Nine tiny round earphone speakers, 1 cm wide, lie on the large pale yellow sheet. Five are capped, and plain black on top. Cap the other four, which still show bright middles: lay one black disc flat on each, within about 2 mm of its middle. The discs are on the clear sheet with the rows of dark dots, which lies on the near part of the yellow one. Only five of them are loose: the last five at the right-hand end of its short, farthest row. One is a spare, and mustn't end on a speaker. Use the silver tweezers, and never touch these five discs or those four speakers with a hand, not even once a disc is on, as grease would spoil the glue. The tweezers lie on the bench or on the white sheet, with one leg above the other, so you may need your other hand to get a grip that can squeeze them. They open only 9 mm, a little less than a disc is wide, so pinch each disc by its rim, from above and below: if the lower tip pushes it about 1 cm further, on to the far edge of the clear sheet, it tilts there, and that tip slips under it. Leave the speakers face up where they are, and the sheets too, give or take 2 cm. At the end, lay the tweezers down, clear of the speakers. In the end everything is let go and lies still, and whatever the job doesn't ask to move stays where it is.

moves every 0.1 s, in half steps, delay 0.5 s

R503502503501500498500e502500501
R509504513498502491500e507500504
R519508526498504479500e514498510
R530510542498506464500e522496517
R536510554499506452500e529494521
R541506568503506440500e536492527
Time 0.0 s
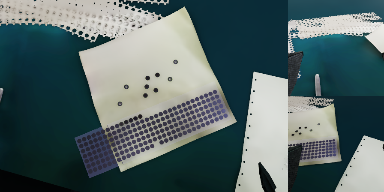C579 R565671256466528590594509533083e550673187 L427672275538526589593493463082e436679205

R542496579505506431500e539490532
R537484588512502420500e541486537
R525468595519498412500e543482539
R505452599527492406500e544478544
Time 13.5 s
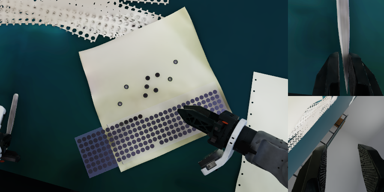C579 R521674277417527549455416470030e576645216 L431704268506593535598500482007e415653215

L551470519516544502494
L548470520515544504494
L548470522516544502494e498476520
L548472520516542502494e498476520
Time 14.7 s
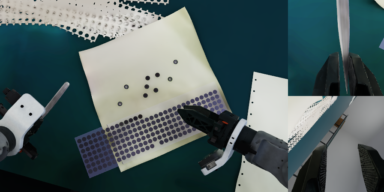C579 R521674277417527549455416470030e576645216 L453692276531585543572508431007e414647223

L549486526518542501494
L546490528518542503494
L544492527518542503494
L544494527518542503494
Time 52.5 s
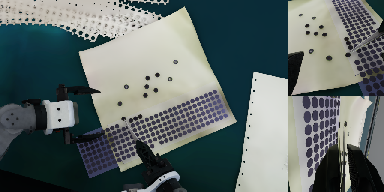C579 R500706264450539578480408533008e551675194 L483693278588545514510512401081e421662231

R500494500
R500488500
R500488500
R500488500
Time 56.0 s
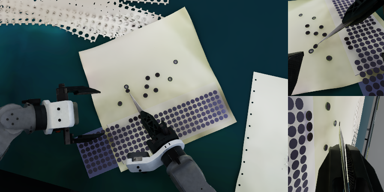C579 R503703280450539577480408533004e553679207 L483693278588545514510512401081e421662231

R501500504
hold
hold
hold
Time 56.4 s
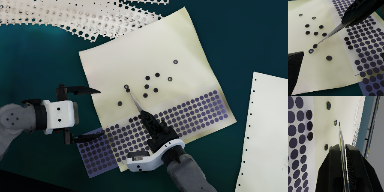C579 R503703280450539578480408533004e553679207 L483693278588545514510512401081e421662231

hold
R498502501
R496506505
R494508507
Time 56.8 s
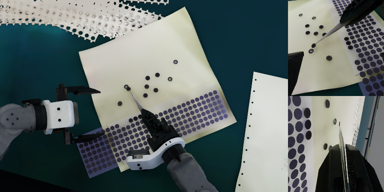C579 R503703281450539578480408533004e552679207 L483693278588545514510512401081e421662231

R495508505
R493508502
R496508501
R498504499
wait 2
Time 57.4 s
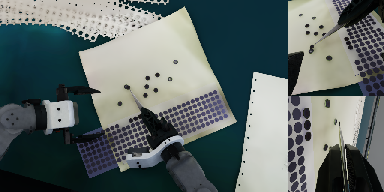C579 R503704282451539578480408533004e552680208 L483693278588545514510512401081e421662231

hold
hold
hold
R498500499
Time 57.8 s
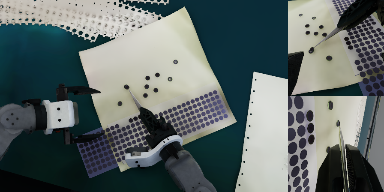C579 R502705282450539578481408534004e551680209 L483693278588545514510512401081e421662231

R498500501
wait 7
R501502502
hold
hold
hold
hold
hold
hold
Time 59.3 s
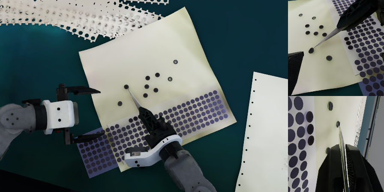C579 R502705282450539578480408533004e551680209 L483693278588545514510512401081e421662231

R500500500499500502514
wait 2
R501500498500500500492
R500500500500500500491
R500500500500500500495
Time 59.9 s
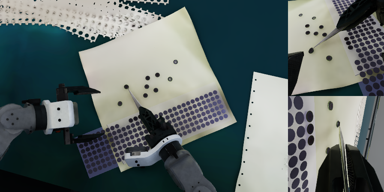C579 R502705282450539578480408533005e551680209 L483693278588545514510512401081e421662231

hold
hold
hold
R503498497
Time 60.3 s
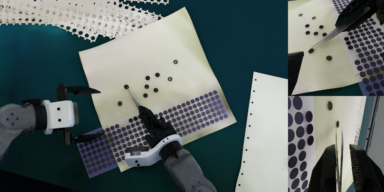C579 R502705282450538578481408533010e551680209 L483693278588545514510512401081e421662231

R504498495
R504496493
R504494493
R505488491
R507486491
R508484465
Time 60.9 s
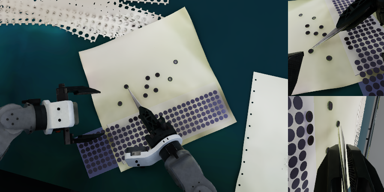C579 R502705282450539578481408533006e551680209 L483693278588545514510512401081e421662231

R510486443
R508486444
R504488455
R503496459
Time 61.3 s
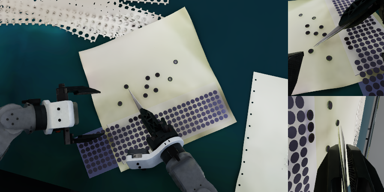C579 R503704281450538578481408533006e552679207 L483693278588545514510512401081e421662231

R503502461
R501500469
R501502475
R500504477
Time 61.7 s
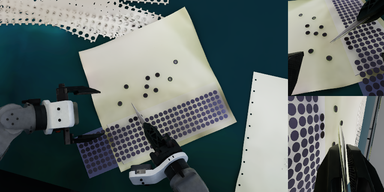C579 R504703272450539577481408535006e554676200 L483693278588545514510512401081e421662231

R500506479
R499506481
R499506481
R501508482
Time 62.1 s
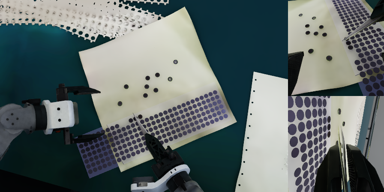C579 R505703267450538578481408533006e555674195 L483693278588545514510512401081e421662231

R501508482
R500508485
R499508489
R500506492
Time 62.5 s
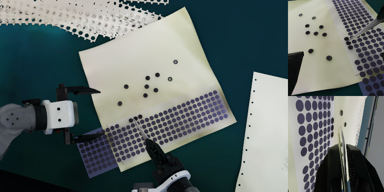C579 R505703264450537578482407533006e555673193 L483693278588545514510512401081e421662231

R500506492
R500506492
R498504491
R500504494
